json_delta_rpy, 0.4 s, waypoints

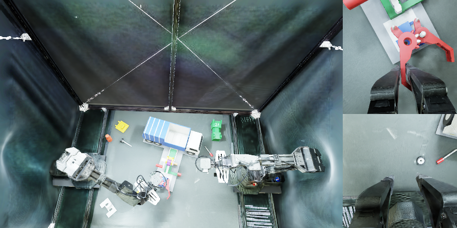R -6 -241 190, 0 17 -98, 100 0 0, 32. L -84 76 75, 38 -33 -87, -65 -76 0, 7. Camera -218 11 1257, 44 -2 -90, 3 -100 3

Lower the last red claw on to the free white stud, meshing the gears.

{"right": {"position": {"x": -0.2, "y": 0.0, "z": 0.1}, "grip": 0.50}, "left": {"position": {"x": 1.7, "y": 1.4, "z": -4.6}, "rotation": {"roll": 0.3, "pitch": -0.2, "yaw": 0.0}, "grip": 0.00}}
